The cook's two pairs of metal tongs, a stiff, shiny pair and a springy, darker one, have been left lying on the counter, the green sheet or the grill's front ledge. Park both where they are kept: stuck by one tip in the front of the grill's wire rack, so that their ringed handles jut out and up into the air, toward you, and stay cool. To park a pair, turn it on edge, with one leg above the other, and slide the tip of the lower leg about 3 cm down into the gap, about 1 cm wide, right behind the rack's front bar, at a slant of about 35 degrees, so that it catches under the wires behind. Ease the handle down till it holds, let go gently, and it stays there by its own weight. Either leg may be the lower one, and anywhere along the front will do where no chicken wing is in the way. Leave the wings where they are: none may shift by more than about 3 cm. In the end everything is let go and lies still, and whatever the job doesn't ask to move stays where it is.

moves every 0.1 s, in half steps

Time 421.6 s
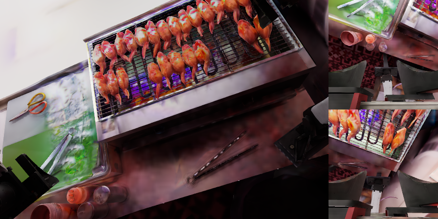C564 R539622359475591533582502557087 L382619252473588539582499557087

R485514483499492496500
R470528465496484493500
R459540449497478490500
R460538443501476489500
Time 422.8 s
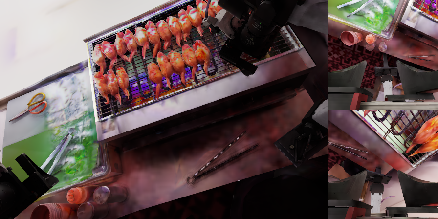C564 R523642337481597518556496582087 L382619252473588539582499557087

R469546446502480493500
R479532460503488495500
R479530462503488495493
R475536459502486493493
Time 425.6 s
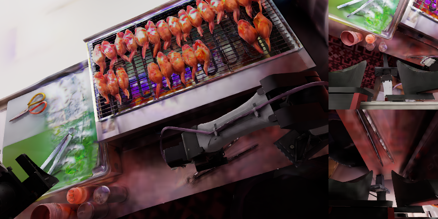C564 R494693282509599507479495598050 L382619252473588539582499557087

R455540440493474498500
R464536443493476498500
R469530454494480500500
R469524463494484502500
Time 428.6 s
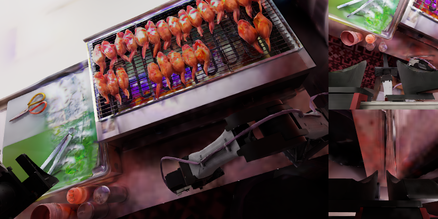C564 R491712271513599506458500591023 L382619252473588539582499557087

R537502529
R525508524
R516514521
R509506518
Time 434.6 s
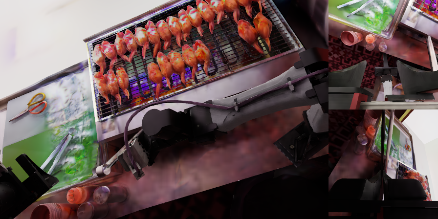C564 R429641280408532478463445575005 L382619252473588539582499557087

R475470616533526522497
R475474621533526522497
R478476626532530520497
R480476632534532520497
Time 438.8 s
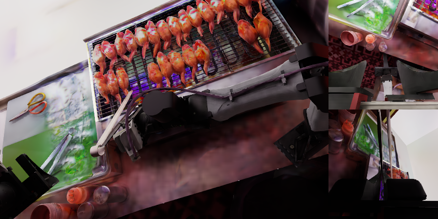C564 R425633296402519492481431570004 L382619252473588539582499557087

R498508507502502501497
R495514505
R495516505500500500497
R495512505
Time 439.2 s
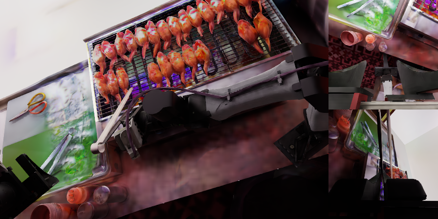C564 R424634299402519495483429568004 L382619252473588539582499557087

R498508501
R498504494
R499502490
R499502490
R499502490
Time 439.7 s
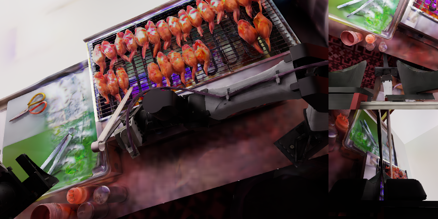C564 R424635299402519496483429568004 L382619252473588539582499557087

R499502490
R499504490
R499502490
R500502492
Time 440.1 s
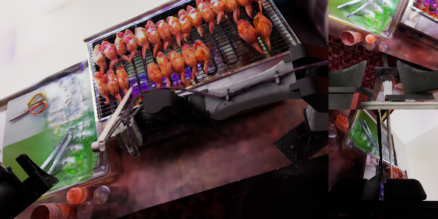C564 R424635299402518496484429568004 L382619252473588539582499557087

R500502492
R500502492
R500500494
R499500496
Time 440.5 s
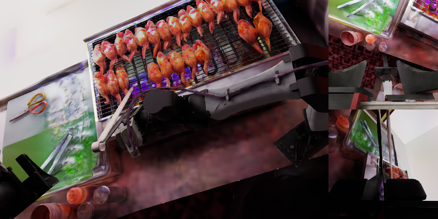C564 R424635299402518495483430569004 L382619252473588539582499557087

hold
hold
hold
hold
R494506493
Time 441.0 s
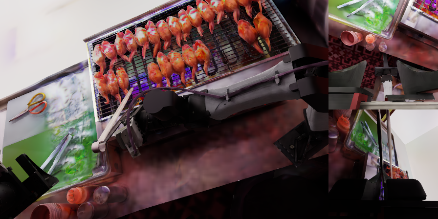C564 R424635299402518494483430569004 L382619252473588539582499557087

R488516487500496500497
R489524490
R494526491
R500516494
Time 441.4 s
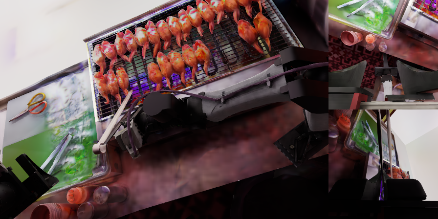C564 R422639299402518494482430569004 L382619252473588539582499557087

R503516495
R503516495
R501518498
R501522498
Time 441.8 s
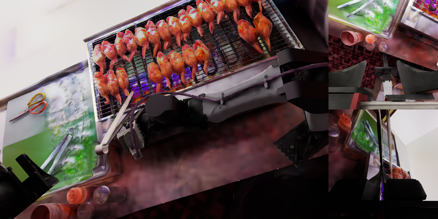C564 R423641298402518493482430569004 L382619252473588539582499557087

R502522499
R502522501
R502514499
R502512499
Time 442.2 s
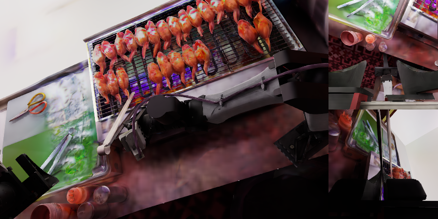C564 R423642298402517493483430569004 L382619252473588539582499557087

R502512499
R502512499
R502512499
R502512499
R502510499
R500510500
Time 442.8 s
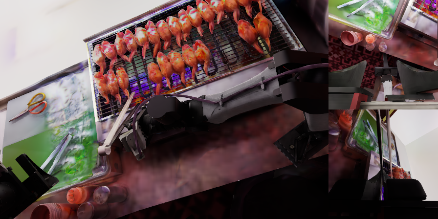C564 R423643298402517493483429569004 L382619252473588539582499557087

R500508500
R500506500
R501506498
R500504500
R500504500
R500504500
R501504498
hold
R500504500
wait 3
R499506504
R499508511
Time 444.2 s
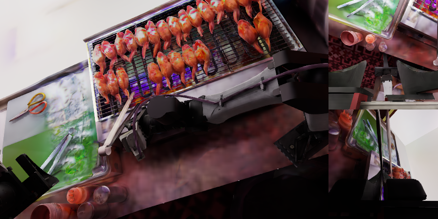C564 R423643298402518493482429568004 L382619252473588539582499557087

R499512511501498498497
R499516511504498499497
R500516506506498500497
R501514502509498502497
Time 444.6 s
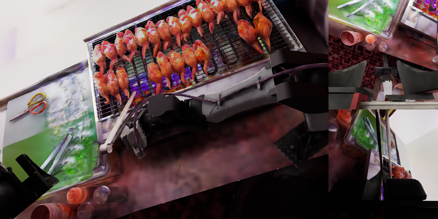C564 R423645300402518494482429568004 L382619252473588539582499557087

R501514498513498503497
R503516497515498502497
R503516497518500504497
R501514498518500504497
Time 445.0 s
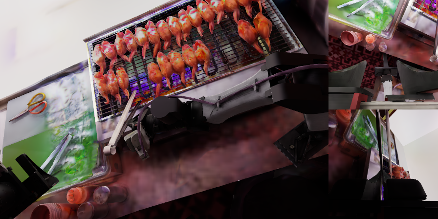C564 R423648300402517494483425564004 L382619252473588539582499557087

R501512496518500504497
R502510493519500503497
R503508489520500505497
R502506485520500505497
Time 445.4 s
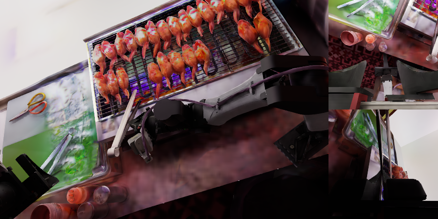C564 R423650300401516495484421560004 L382619252473588539582499557087

R500506485520500505497
R500506485520502505497
R500504485520500505497
R502504485522500504497
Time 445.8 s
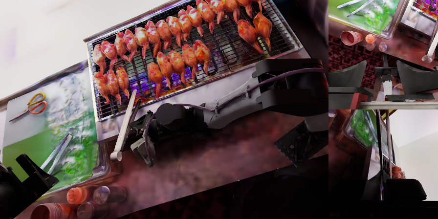C564 R424652299401515496485417554004 L382619252473588539582499557087

R502504485520500505497
R502504485520502505497
R502502485520502505497
R502502485520500505497
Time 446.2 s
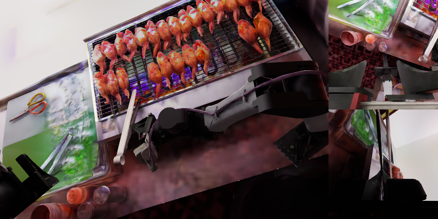C564 R424654298401514497486414549004 L382619252473588539582499557087

R501498487516500504497
R501494489511500503497
R500492492509500504497
R499490490509500504497
R500490492509500502497
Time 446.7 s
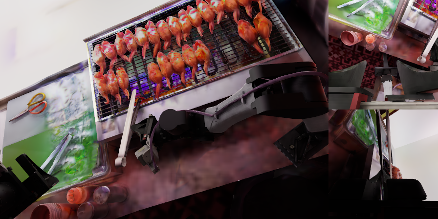C564 R424655298401514497486412546004 L382619252473588539582499557087

R500490492509500502497
R500490492507500502497
R500490492507500502497
R500490492
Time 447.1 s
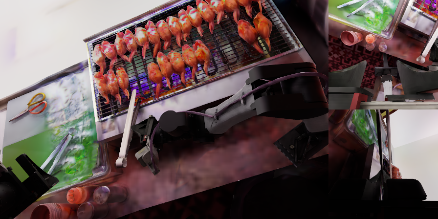C564 R424655297401514498487412545004 L382619252473588539582499557087

R498488494
R498488494
R498488494
R498488494
R498488494501498504519
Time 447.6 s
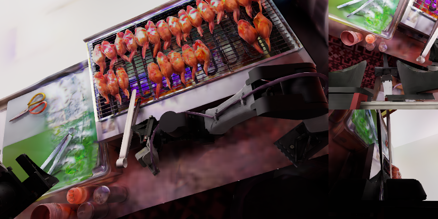C564 R424655297401514498486411544006 L382619252473588539582499557087

R498488494501498504519
R499488498499498504514
R498490517
R500492523498506501500
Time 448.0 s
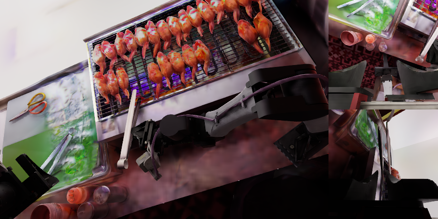C564 R424654293401513495486410542022 L382619252473588539582499557087

R501494518
R519492518
R536490519
R554488516
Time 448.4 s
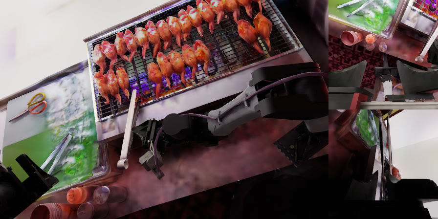C564 R427655294401515495485411542022 L382619252473588539582499557087

R557482512
R542482511
R536486511
R532492510
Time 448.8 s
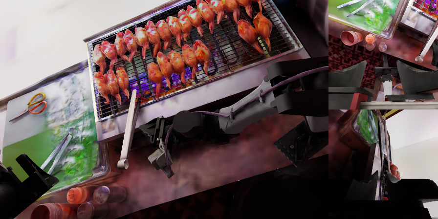C564 R434653295401514495485411542022 L382619252473588539582499557087

R532494510
R527490509
R525490510
R523490510
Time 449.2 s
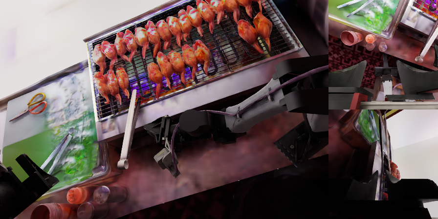C564 R438653295401514495485411542022 L382619252473588539582499557087

R523492510
R523494510
R519494509
R513494509
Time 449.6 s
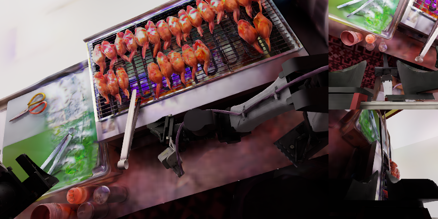C564 R441652295401514495486411542022 L382619252473588539582499557087

R508494508
R506496509
R506496509
R504496507
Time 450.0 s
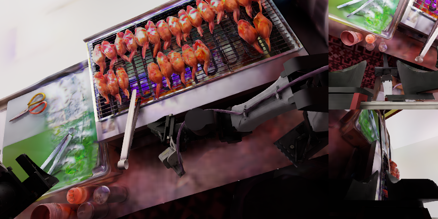C564 R441652295401513496486411542022 L382619252473588539582499557087

R503498505
hold
hold
hold
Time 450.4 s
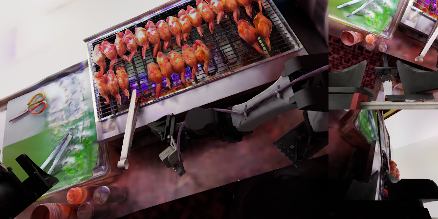C564 R441652296401513496486411543022 L382619252473588539582499557087

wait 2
R514492513493506498500 L484514510496508501500
R528488526488514495500 L470526520493516504500
R543482538479520493500 L453544531487526506500
R551480544475524492500 L447558535483532505500
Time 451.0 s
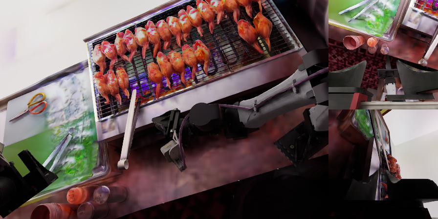C564 R447649300401516502487414549022 L377622256474589539586503551087

R550488540477524492500 L451558532483534505500
R550490540475526492500 L450558530485534504500
R555496541475526490500 L450558530485536506500
R555498543475526490500 L448560531485536506500
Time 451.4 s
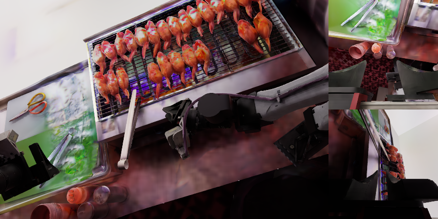C564 R456646307403522513490421561022 L369631262477591536593509536087

R556494545474526495500 L448564529485536504491
R556496545474526495500 L446564529485536504491
R555500543475526492500 L446564529485536504495
R557500543473526493500 L442562530486536504492
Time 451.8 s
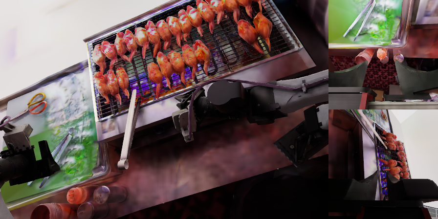C564 R466644315407528523497430571022 L361642267482593531597513519077

R557498543473526493500 L438558531487536506492
R555496543474526495500 L435548534489534507500
R553492542474526497500 L432540539492536510493
R553486544474526497500 L430538540493536512493
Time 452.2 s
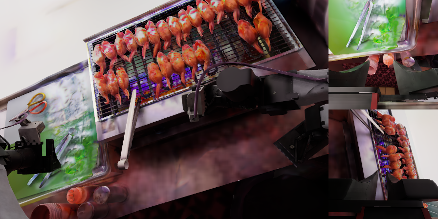C564 R478646323413537532504440580022 L353653273486596526599514500066

R548480541475524499500 L431538535493534512500
R544468540475524500500 L430540533490536511492
R543458538474524503500 L426542534489536513492
R538458533476520504500 L431540529489534513500
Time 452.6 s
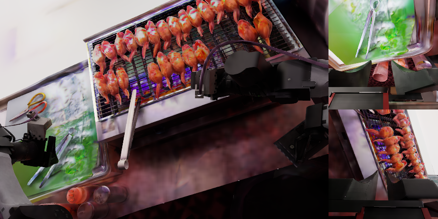C564 R489645332422546542516450585022 L344661279488596524597517482056

R540458533476520504500 L433544526487534514492
R544462532476520502500 L431546529487536514493
R538464527478518502500 L437540527489534513500
R540460525476518502500 L444546523489532511500
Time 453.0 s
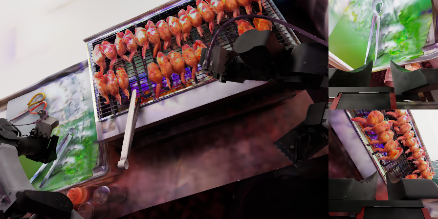C564 R500643338431554547528460587022 L336670284487597520592519465049

R547460527473520501500 L446550521490530511500
R535460524478516504500 L453542517492526510500
R535458522478518504500 L466524511496516507500
R545462521475518500500 L476504504498510507500
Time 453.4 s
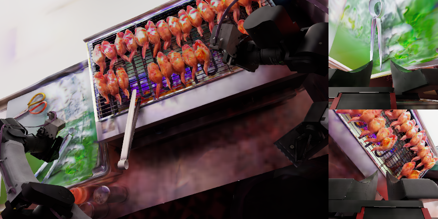C564 R511640343440563550540470586022 L331677286487598517586519453049

R535466522480516501500 L478492504502504508500
R533466524480516501500 L482492501502502506500
R542472524474518497500 L484494500
R533474522479516497500 L485494500
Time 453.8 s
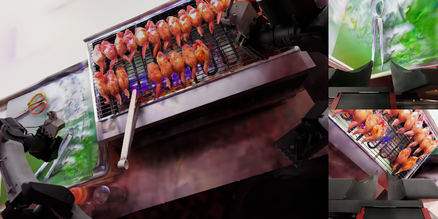C564 R522636348450570550553478582022 L331677286486598517585520452049

R534470526479516499500 L487496499
R543472528475518499500 L489500499
R534476528479516499500 L494502500
R535476530480514501500 L496504499
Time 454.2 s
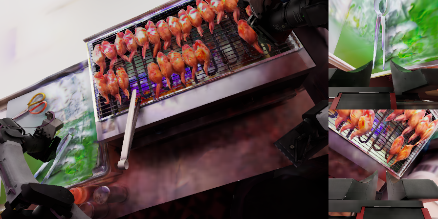C564 R532634352460578548564486575022 L329676286485597518585522452049

R545478529477516498500 L500504500
R537480529481512499500
R535482530482510501500
R538484527481508499500
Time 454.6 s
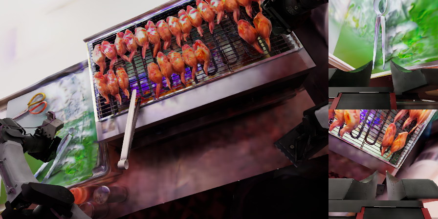C564 R543632356469584543575494566022 L329676286485597517585522452049

R537484529484508500500
R524486527488504501500
R518490520488500501500
R513492517490498501500
